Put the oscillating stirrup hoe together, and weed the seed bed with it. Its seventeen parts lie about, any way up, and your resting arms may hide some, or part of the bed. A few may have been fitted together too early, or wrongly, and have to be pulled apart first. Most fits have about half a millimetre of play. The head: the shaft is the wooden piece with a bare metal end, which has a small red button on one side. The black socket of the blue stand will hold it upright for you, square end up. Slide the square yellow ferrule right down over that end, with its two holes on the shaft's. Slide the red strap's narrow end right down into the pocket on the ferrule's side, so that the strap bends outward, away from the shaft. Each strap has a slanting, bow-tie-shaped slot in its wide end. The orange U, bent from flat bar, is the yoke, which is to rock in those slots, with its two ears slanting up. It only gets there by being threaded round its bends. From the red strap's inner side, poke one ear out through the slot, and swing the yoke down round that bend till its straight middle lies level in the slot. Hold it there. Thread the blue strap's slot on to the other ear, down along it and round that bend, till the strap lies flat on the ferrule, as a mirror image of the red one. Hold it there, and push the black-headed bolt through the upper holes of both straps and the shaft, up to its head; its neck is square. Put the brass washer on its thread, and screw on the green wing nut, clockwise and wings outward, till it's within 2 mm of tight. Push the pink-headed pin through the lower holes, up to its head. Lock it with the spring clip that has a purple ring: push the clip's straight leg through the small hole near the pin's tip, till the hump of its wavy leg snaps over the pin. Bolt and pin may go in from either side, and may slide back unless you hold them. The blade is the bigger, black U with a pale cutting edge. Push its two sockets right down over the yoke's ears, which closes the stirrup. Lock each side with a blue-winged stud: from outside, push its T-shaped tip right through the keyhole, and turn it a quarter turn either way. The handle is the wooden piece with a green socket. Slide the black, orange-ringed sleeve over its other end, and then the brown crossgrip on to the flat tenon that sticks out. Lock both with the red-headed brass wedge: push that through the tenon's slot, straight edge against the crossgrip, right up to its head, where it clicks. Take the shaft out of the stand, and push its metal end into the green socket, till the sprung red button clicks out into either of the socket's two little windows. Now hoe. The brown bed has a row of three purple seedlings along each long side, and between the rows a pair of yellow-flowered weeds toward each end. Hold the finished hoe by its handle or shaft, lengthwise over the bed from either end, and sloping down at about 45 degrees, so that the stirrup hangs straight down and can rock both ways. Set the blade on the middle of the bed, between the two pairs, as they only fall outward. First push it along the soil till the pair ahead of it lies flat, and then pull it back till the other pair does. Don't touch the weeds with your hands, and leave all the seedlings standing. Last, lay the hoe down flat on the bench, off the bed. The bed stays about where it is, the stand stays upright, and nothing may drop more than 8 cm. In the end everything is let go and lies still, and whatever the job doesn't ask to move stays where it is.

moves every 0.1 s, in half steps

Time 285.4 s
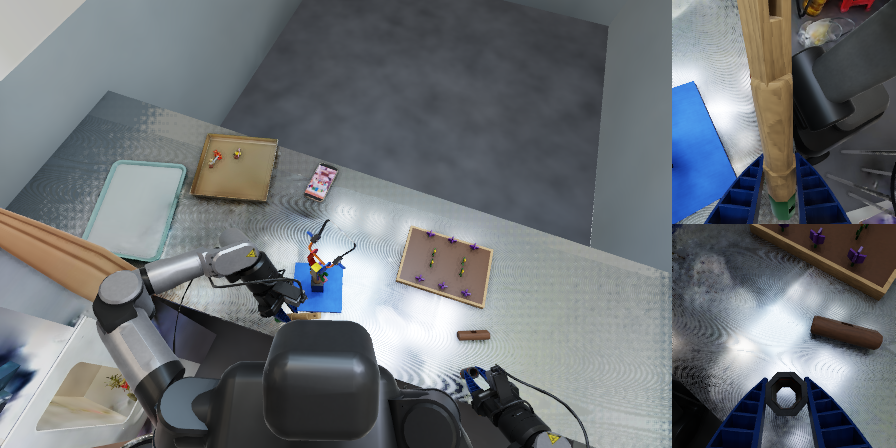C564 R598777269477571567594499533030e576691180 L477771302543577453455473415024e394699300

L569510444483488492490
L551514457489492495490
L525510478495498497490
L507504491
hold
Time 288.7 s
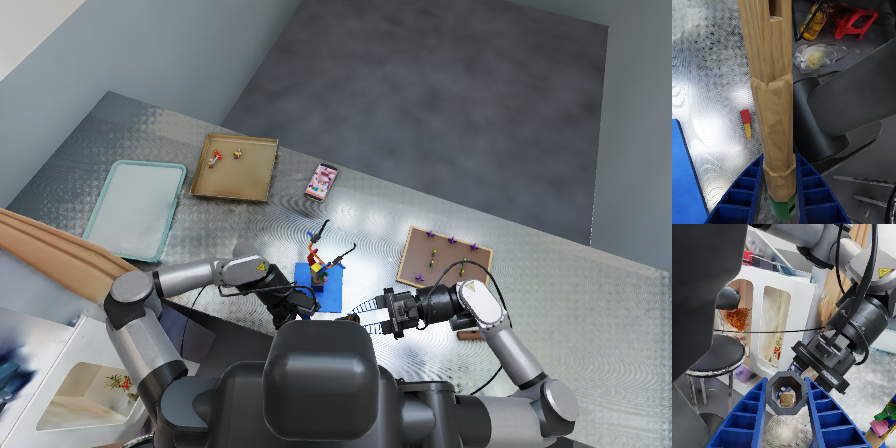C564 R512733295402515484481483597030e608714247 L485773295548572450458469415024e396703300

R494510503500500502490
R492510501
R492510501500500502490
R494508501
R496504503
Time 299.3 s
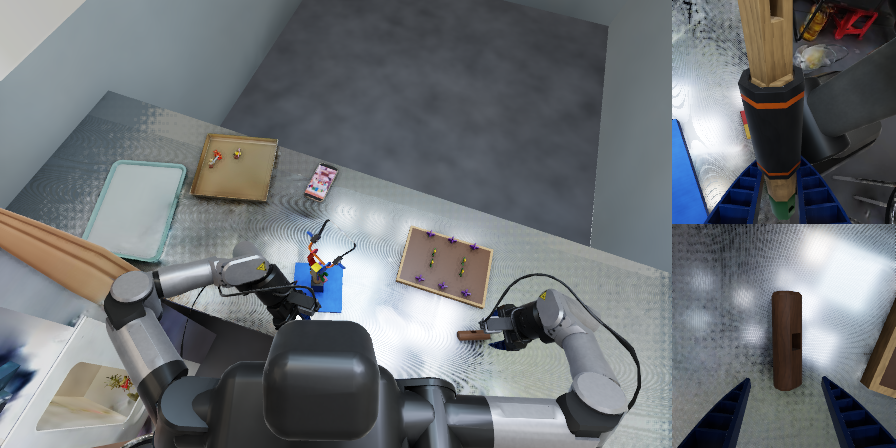C564 R620787295474596499497501600058e614683245 L485773295548572450458469415024e396703300

R505508505
hold
hold
hold
hold
R498516500500500498488
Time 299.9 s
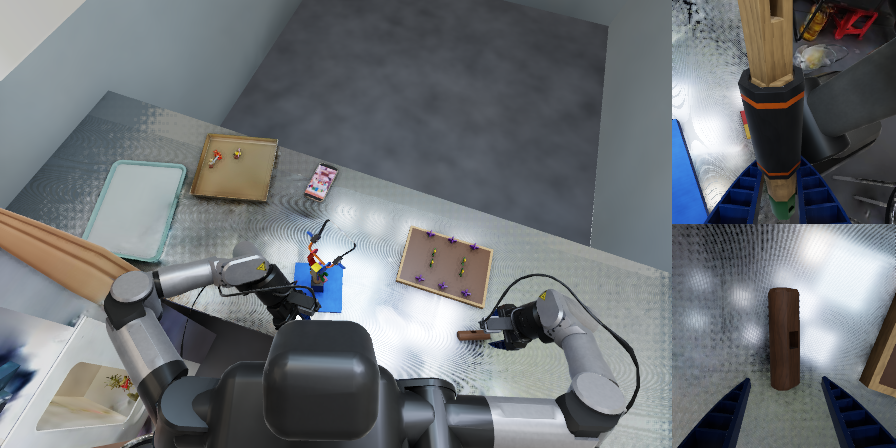C564 R621788296474597499497500600056e614685245 L485773295548572450458469415024e396703300

R494528499500500498488
R488530500500500502493
R490524501
R494514501
R496510501
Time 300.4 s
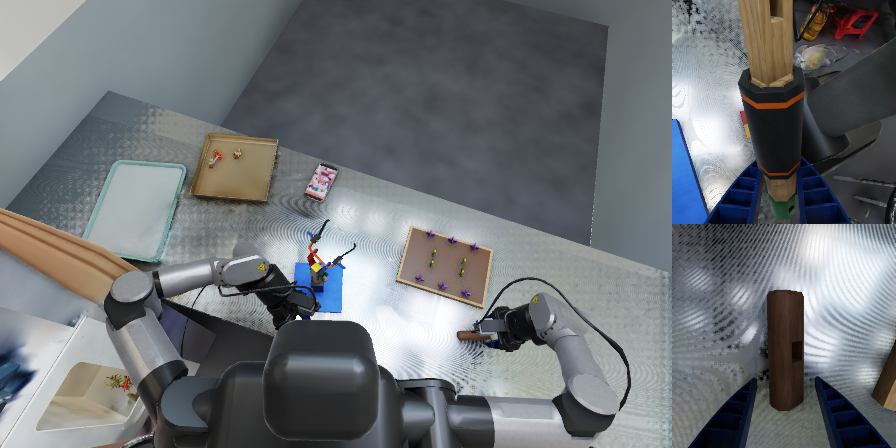C564 R619794296474597499497500600048e614689245 L485773295548572450458469415024e396703300

R498512500
R496514501
R496514501
R496512501
R496510501
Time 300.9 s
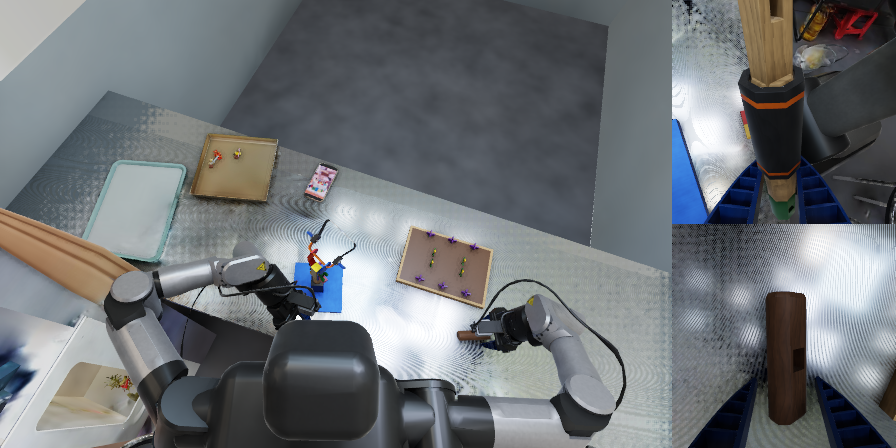C564 R618797296474597499497500600048e614692245 L485773295548572450458469415024e396703300

R498506502
hold
hold
hold
hold
R500500498500502498460
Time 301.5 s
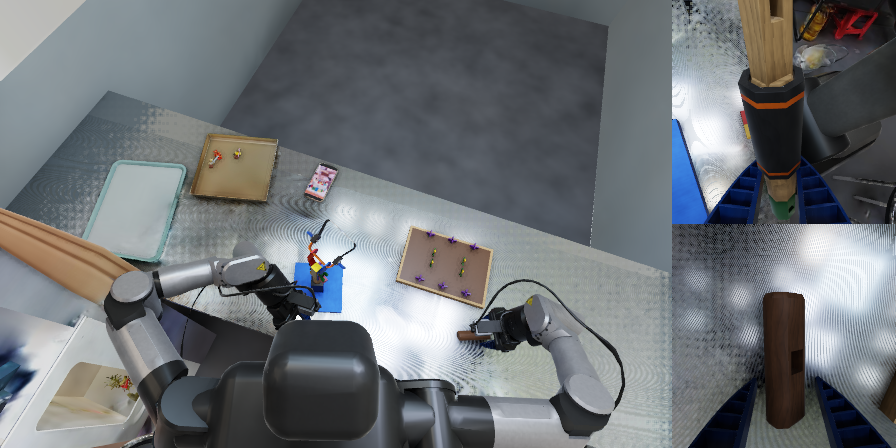C564 R618798296474597499497500600040e614692245 L485773295548572450458469415024e396703300

R500500498500502498460
R500500498500500500468
R502500500500500500472
R502500500500500500472
R500500500500498500472
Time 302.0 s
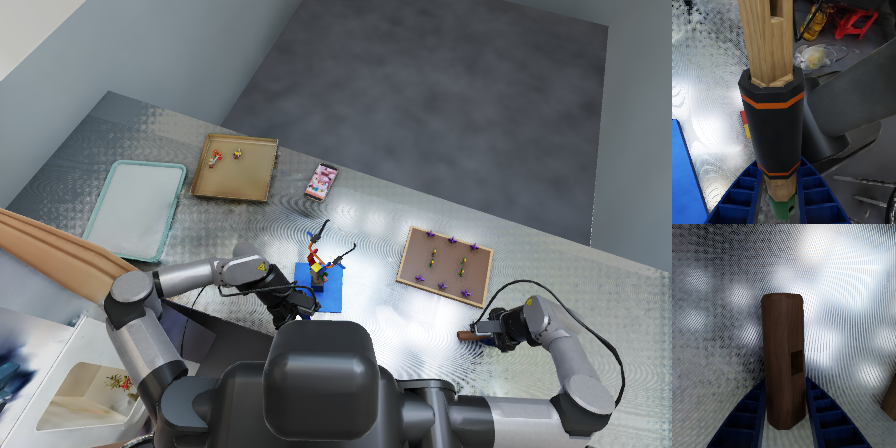C564 R618798296475597499498500600029e614692245 L485773295548572450458469415024e396703300

hold
hold
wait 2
R500488500
R500476500
R502454500
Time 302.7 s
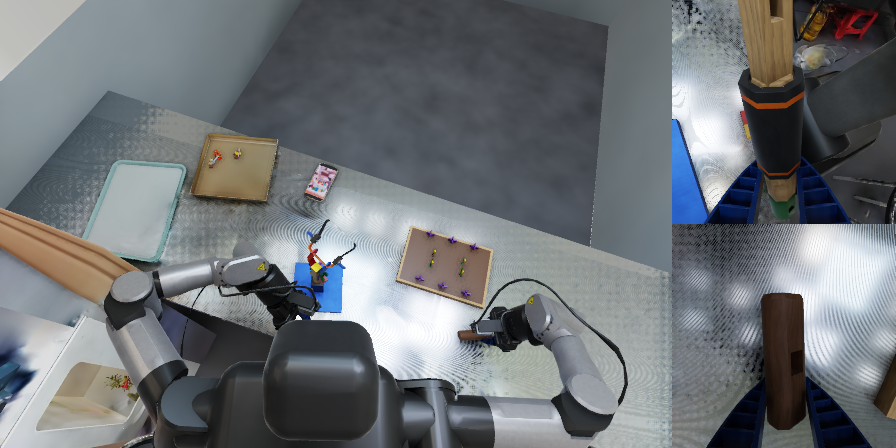C564 R618794296474597499497500600029e614689245 L485773295548572450458469415024e396703300

R502440500
R504460499
R504490497
R499502496
hold
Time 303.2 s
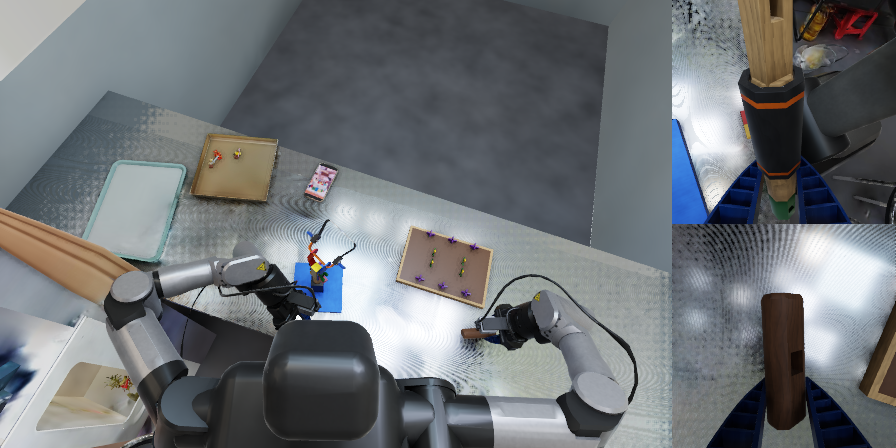C564 R618788296475597499497500600029e614682245 L485773295548572450458469415024e396703300

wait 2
R482480500505492507490
R464458503510486513490
R460456502512484512490
R453464494514480512490
R432460491519472520490
